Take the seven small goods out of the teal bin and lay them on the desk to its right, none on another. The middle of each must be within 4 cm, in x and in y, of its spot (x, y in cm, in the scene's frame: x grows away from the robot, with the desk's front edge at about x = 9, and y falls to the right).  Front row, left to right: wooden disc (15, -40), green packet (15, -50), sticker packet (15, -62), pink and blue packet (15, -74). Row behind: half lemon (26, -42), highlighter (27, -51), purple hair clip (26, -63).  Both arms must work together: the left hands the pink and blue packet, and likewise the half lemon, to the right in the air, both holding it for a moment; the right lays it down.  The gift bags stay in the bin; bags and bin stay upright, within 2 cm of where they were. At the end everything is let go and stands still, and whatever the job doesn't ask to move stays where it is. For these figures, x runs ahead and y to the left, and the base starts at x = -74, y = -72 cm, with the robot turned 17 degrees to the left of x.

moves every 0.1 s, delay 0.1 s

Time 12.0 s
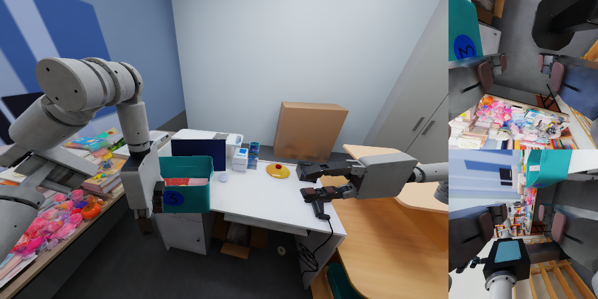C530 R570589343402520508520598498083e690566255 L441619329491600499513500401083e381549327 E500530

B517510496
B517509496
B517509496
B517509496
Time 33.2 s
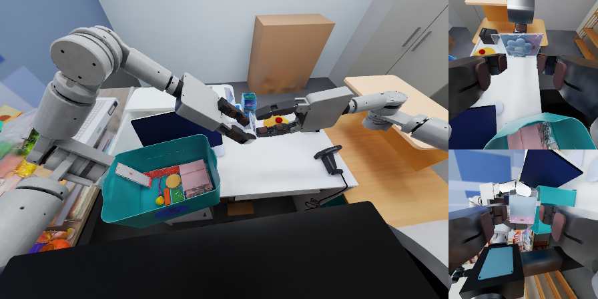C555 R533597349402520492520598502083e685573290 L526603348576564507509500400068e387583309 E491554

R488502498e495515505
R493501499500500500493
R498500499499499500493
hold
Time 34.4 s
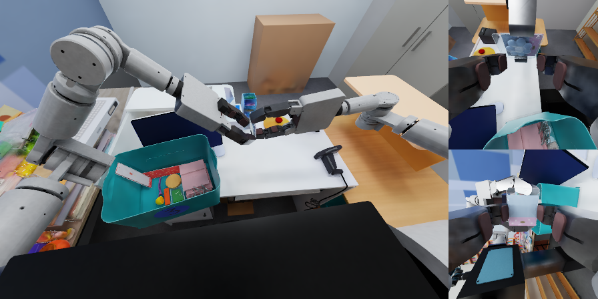C555 R530598348402520490520598501067e683576292 L526603347576565507509500400068e387583309 E491554

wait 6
R500499500 L500500500500500500514
R500499500500501500500 L501500500500500500514
L500500500500500500511
L500500500500500500510
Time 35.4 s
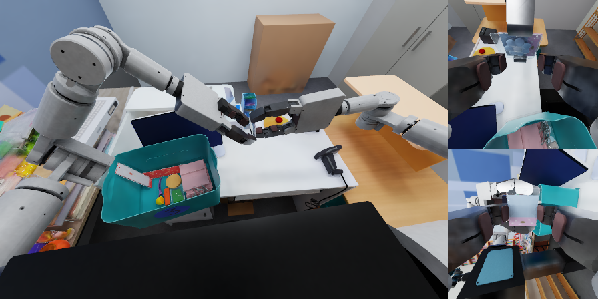C555 R529598349402520491520598501067e683576292 L526603348576565507509500400082e387583309 E491554

hold
hold
hold
hold
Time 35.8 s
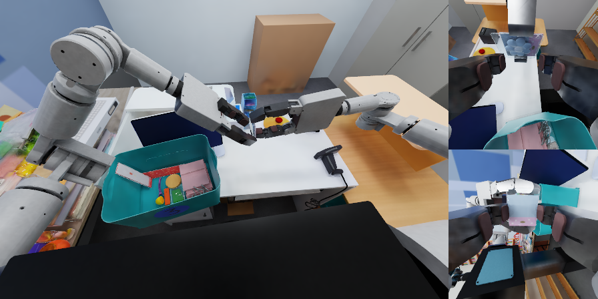C555 R529598349402520491520598501067e684576291 L526603348576565507509500400087e387583309 E491554

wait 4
R509497501 L493494499
R519496502 L486488498
R530500502501500499500 L476484497
R538504503501501497500 L469481495
R540520500501501486500 L460488489499500507500
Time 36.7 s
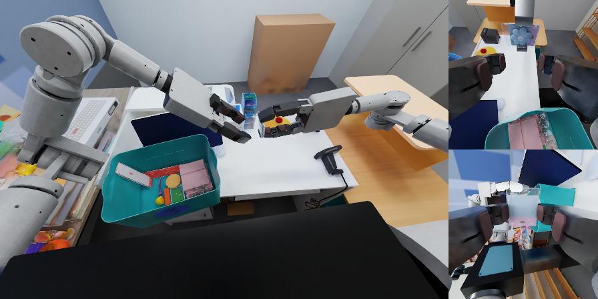C555 R539597348403521491521598502067e686572288 L519598347576564507509500400087e383580309 E491554

R540534497502500477500e507479491 L454496482499500514500
R539535497503500476500 L453499480499500515490
R538537496503500477500 L453501480499499515490
R537537496503500477500 L452502480499499515500
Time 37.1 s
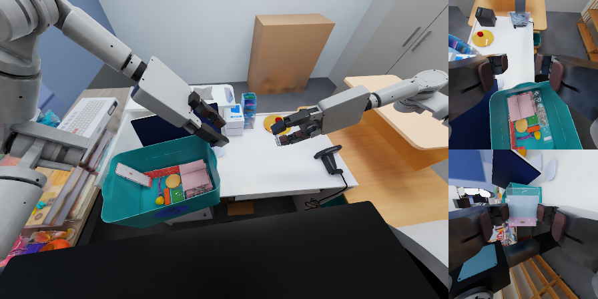C555 R556612347414551492551586503067e688564284 L499597339562578505509499400075e377568310 E491554

R536537496503500477500 L452502479499500515500
R536537496504500477500 L453502478499500515495
R536537495503500476500 L453503478499500515495
R535537494503499477500 L452503479499500515500
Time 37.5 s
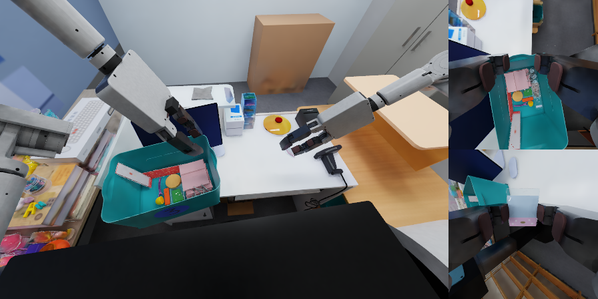C555 R574631344439579494579561505066e688562286 L477599329542591503510499401068e375555310 E491554

R534538495503499477500 L452503479499500514500
R534538494502499477500 L453503479499499514492
R533538494503499477500 L452503478499499515492
R530540494503499475500e477505535 L454503479499500514500
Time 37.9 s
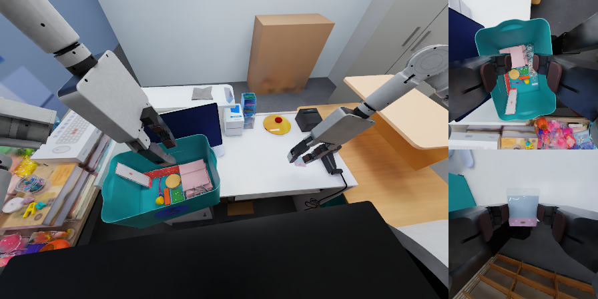C555 R590648341471596497595529507066e683565296 L456601319521598501511499401059e373546308 E491554

R528541494502499474500e468505544 L456503480499500514500
R520541496501498485500 L464503484499500511500
R511542497501498496500 L472502487499500509500
R509540497e507501490 L486501493500500505500
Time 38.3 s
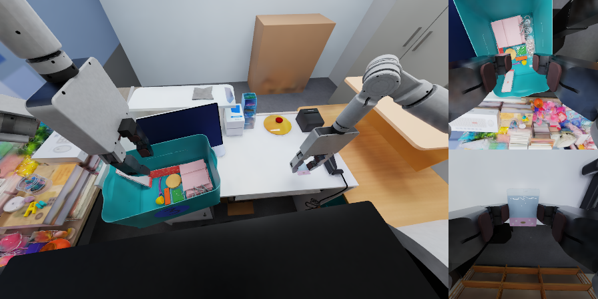C555 R600666340499600500600501510066e675568307 L439602311502600500511499401059e373541307 E491554

R504536498 L497500499
R501527498
R501519497
R500516499
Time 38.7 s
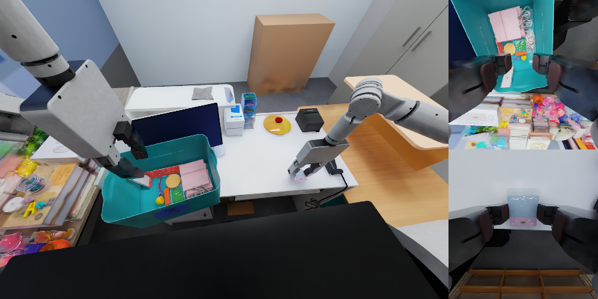C555 R602680339500600500600500508066e676569305 L436602310499600500511500401059e372540307 E491554

R500515499e500496501
R500508499499500500509e500491501
R501501500500500500509
R500499501500500500509
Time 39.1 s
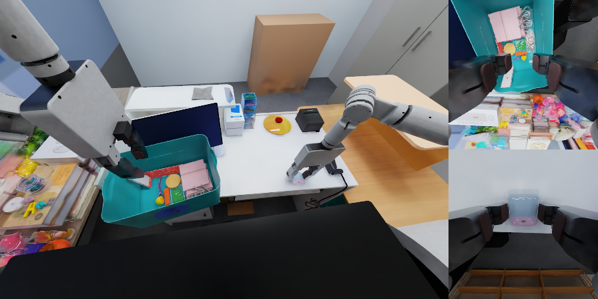C555 R602685338500600499600500508073e676569305 L436602310499600500511500401059e372540307 E491554

R500499500500500500510
hold
hold
hold
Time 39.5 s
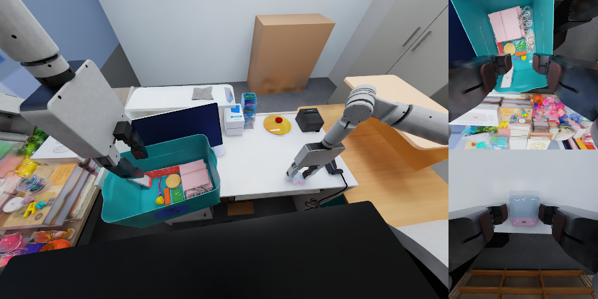C555 R602685339500600499600500508081e676568305 L436602310499600500511500401059e372540307 E491554

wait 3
R500490500
R501480500
R497466501
R495456501
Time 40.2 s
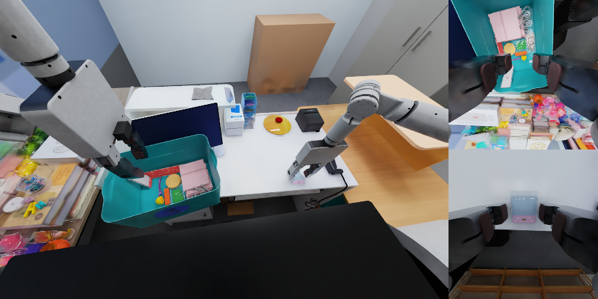C555 R602678338500600499600500509081e676566305 L436602310499600500511500401059e372540307 E491554

R487450502e491476513
R480447502e485473519
R476446503
R473448502
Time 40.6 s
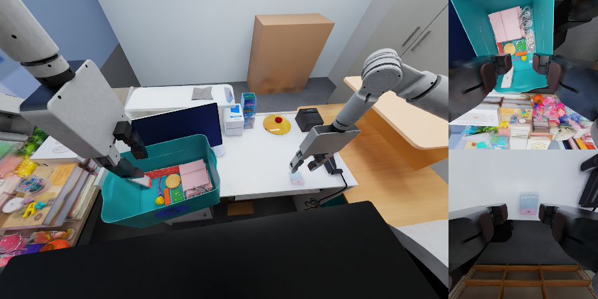C555 R596657337500600499600500509081e672557311 L436602310499600500511500401059e372540307 E491554

R473448501
R472448501
R469450501e469468521
R467451501e467465519
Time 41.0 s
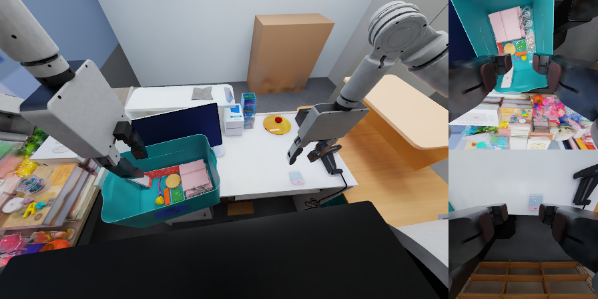C555 R585635337500600499600500509081e660549321 L436602310499600500511500401059e372540307 E491554

R463456502
R457461502
R451469502
R447475503
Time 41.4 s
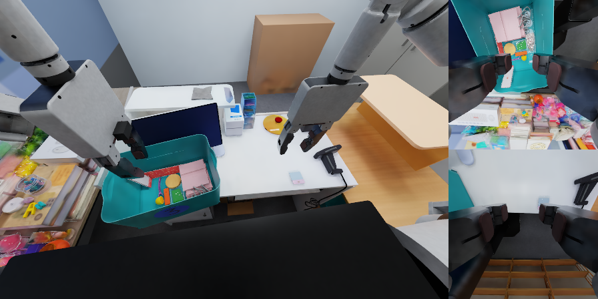C555 R565615338500600499600500509081e640536331 L436602310499600500511500401059e372540307 E491554

R444484502
R443490502
R443496502500498500500
R442501503
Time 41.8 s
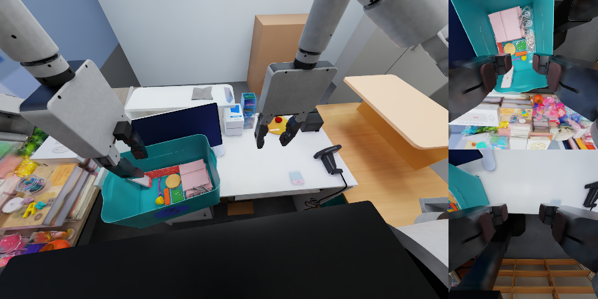C555 R544610339500600499600500509081e620531336 L436602310499600500511500401059e372540307 E491554

R442502503
R442502502e444490496
R442502502e444490492
R443501503
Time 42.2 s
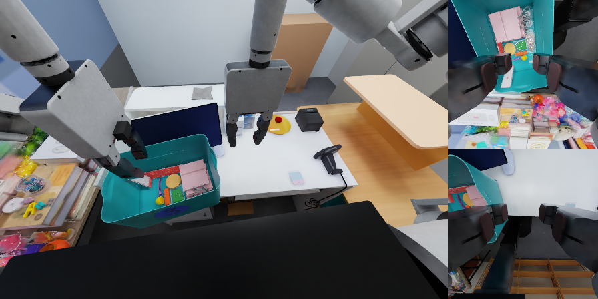C555 R519611341500600499600500510081e596528336 L436602310499600500511500401059e372540307 E491554

R444502501
R446502501
R456501501
R465501500500499500500
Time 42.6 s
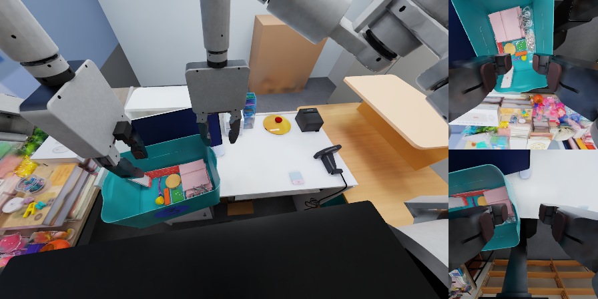C555 R496612343500600499600500510081e574527331 L436602310499600500511500401059e372540307 E491554

R481501500
R495500498
hold
hold
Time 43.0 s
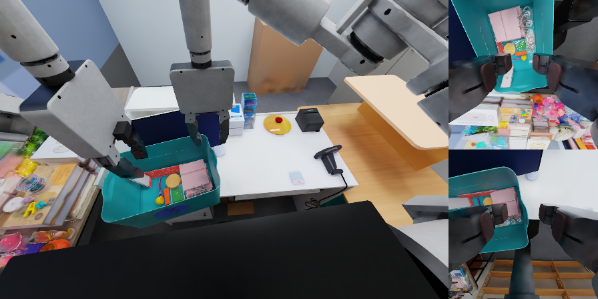C555 R489612343500600499599500511081e565526327 L436602310499600500511500401059e372540306 E491554

B499505503
B499510507
B498515510
B498518511
B498519513
B498519513
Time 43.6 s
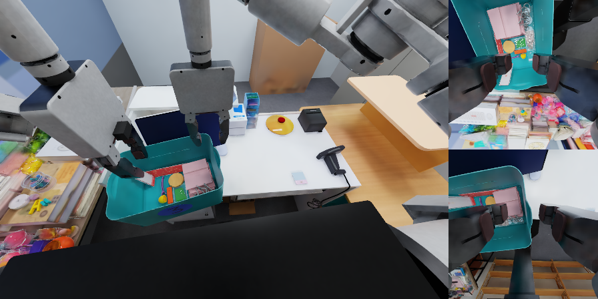C554 R488609342500600499599500510081e564523326 L434599309499600500511500401059e371536306 E491554

B498519514
B498519514
B498519514
B498519514
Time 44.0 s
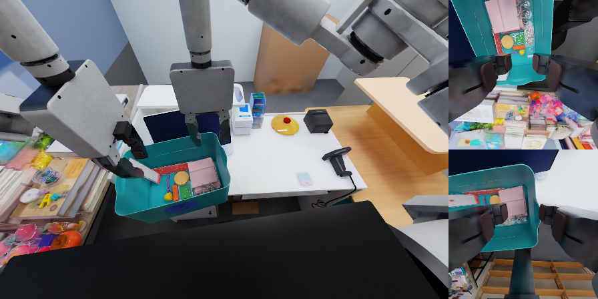C554 R486611341500600499599500512081e562525326 L433601306499600500513500401059e370539302 E491554

B498519514
B498519514
B498519514
B497519514
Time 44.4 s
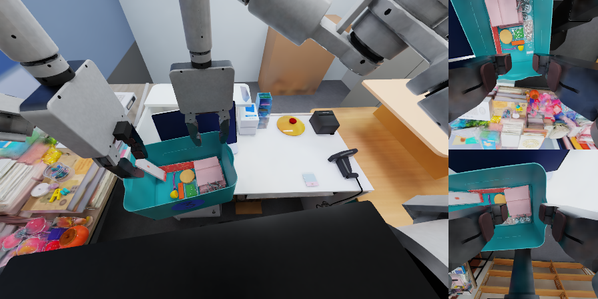C555 R485611339500600499599500511081e561525323 L432602306499600500511500401059e369539302 E491554

B497519514
B498519515
B498519515
B498519514
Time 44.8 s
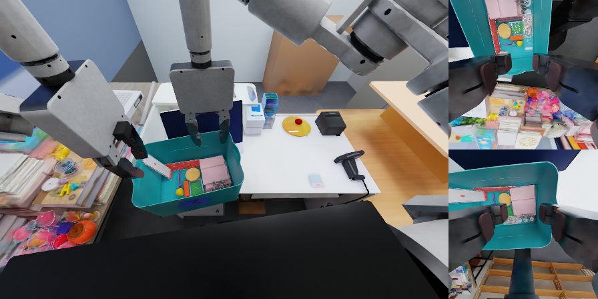C555 R484609340500600499600500509081e560523322 L430599307499600500510500400059e367537305 E491554

B498519514
B498519514
B498519514
B498519514
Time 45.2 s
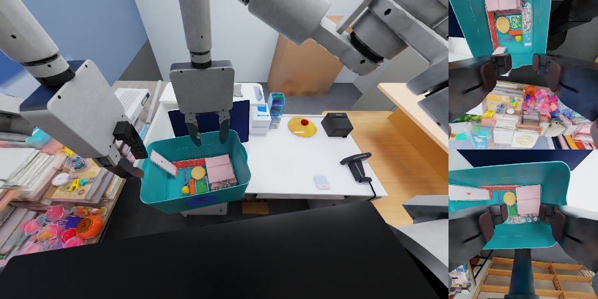C554 R485610337500600499599500511081e561524321 L432600303499600500512500401059e368538300 E491554

B498519514
B498519514
B498519514
B498519515
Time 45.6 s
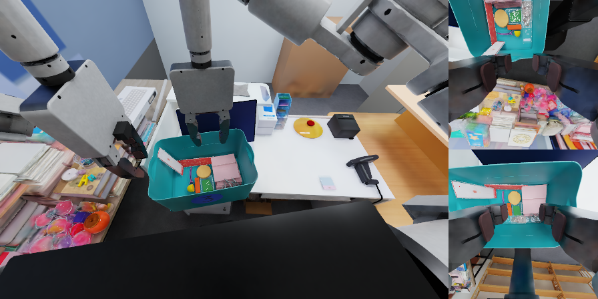C554 R483607338500600499599500510081e559521322 L430597305499600500511500401059e366535302 E491554

B498519515
B498519514
B498519514
B497519514
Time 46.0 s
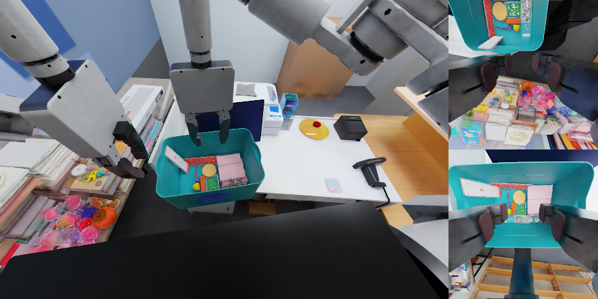C554 R485613342500600499599500513081e562527327 L432603308499600500513500401059e369541303 E491554

B497519514
B497519514
B498514511
B498509507
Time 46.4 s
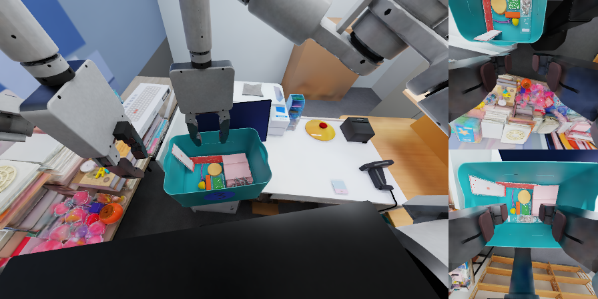C555 R484611339500600499599500511081e562525323 L431601305499600500512500401059e369539302 E491554

B499505504
hold
hold
hold
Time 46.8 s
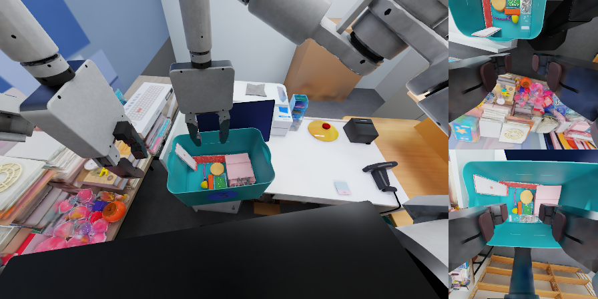C554 R488610339500600499599500511081e564525323 L435601305499600500511500401059e372538302 E491554

hold
R495512502
R491523503
R487536504499500499487
R484546505499500499487
R482552504500501500487
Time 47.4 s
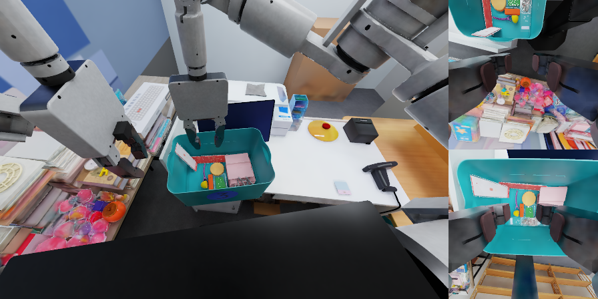C554 R484621341500600499599500511068e561530323 L435601305499600500511500401059e372538302 E491554

R481555504500501500488
R483555503499500500486
R485555502499500500488
R489553502
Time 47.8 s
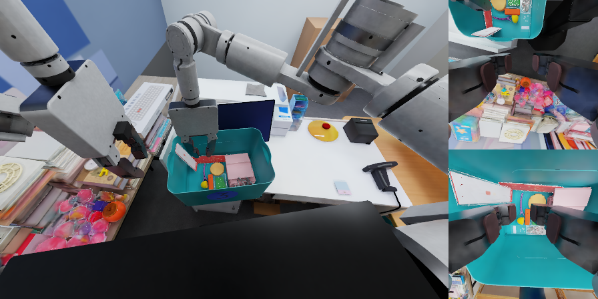C554 R476644344499600499600501509041e555542323 L435601305499600500511500401059e372538302 E491554

R492551500
R496548499
R499547496
R500538496e498531498
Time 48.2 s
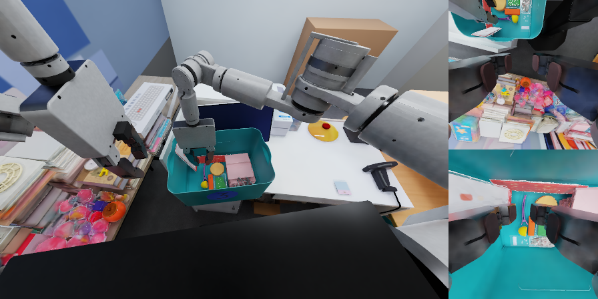C554 R473666345500600499600500509042e552555322 L435601305499600500511500401059e372538302 E491554

R500529498e497527497
R498515496
R500504497
hold
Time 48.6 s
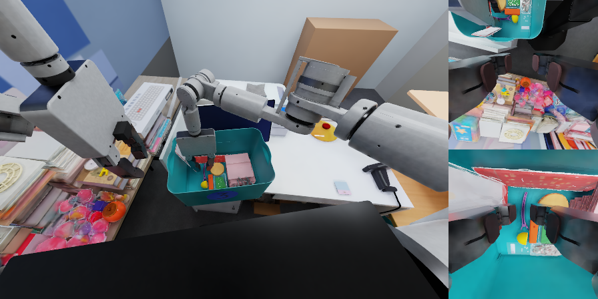C554 R473677344500600499600500509041e551564321 L435601305499600500511500401059e372538302 E491554

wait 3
R500501500
R500502500
R500502499
R500503499
R499503499500499499500
R500502499
R498502497500499500488
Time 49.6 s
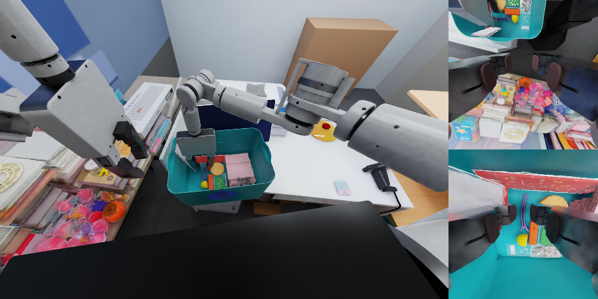C554 R473677345500600500600500510041e551565321 L435601305499600500511500401059e372538302 E491554

R499502498500499500488
R500503499
R500503499
R500502499
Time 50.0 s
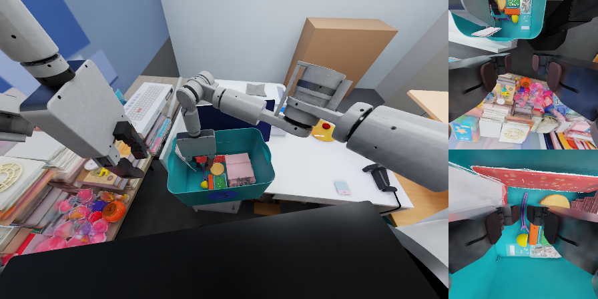C554 R473678344501600499599499510026e551566320 L435601305499600500511500401059e372538302 E491554

R500502499
R500503499
R500503499
R500502499500499500500
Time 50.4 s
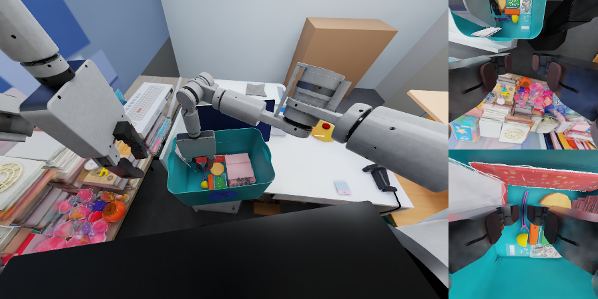C554 R473679344501600499599499511028e551567320 L435601305499600500511500401059e372538302 E491554

R500502499
R499502499
R499503499
R500502499e502507500
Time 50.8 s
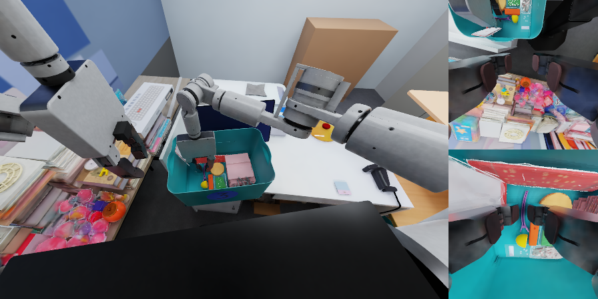C554 R473680343501600499599499511029e551568320 L435601305499600500511500401059e372538302 E491554

R500501499
R499502498
R500503499500499500500
R500503499
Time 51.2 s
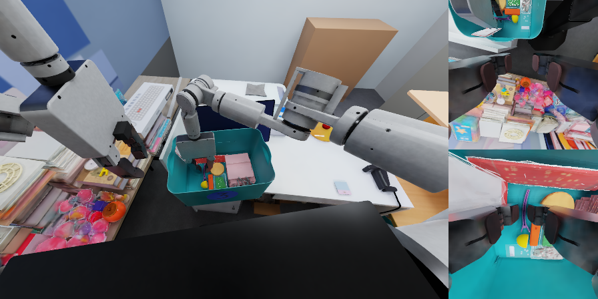C554 R473681343501600499599500512030e551569320 L435601305499600500511500401059e372538302 E491554

R500502499
R500502499
R500503500
R500503500
